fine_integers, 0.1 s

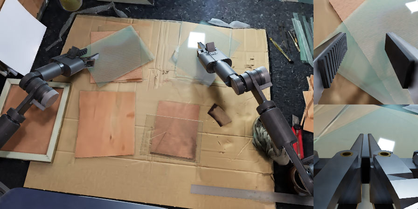R 782 -116 34, 79 33 -52, 38 -92 0, 0. L 687 305 27, 76 -25 -60, -31 -95 0, 45. Camera 49 -49 975, 43 6 -90, 14 -99 0
78191,-11579,3351,-25294,-5004,-14302,0,68682,30452,2702,26536,-4137,13361,4468

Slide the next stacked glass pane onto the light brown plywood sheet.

77464,-10341,3231,-25198,-5202,-14226,0,68686,30443,2708,26534,-4142,13364,4648
